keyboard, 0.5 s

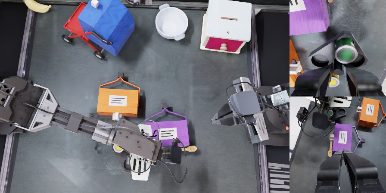R 186 674 120, -70 69 -16, -22 1 98, 0. L -39 846 51, -23 97 4, -7 2 -100, 16. Camera 939, 1 97 26, 100 -1 0

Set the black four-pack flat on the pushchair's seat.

L> x16
